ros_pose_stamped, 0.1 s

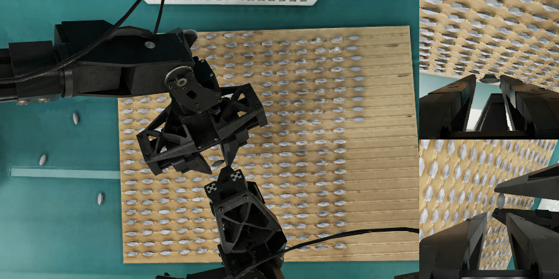R -31 3 98, 63 29 -72, 64 34 69, 12. L 0 20 84, -44 -20 -88, 43 -90 0, 17. Camera -5 10 686, 5 3 -100, 1 -100 -3
right_pose: {position: {x: -0.0309, y: 0.0029, z: 0.0979}, orientation: {x: 0.484, y: 0.792, z: 0.310, w: 0.207}}
right_gripper: {position: 0.0115}
left_pose: {position: {x: -0.0005, y: 0.0203, z: 0.0844}, orientation: {x: 0.945, y: 0.212, z: -0.244, w: 0.052}}
left_gripper: {position: 0.0174}

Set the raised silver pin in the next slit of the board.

right_pose: {position: {x: -0.0251, y: 0.0072, z: 0.1001}, orientation: {x: 0.490, y: 0.786, z: 0.316, w: 0.203}}
right_gripper: {position: 0.0125}
left_pose: {position: {x: -0.0116, y: 0.0191, z: 0.0839}, orientation: {x: 0.946, y: 0.204, z: -0.248, w: 0.050}}
left_gripper: {position: 0.0135}
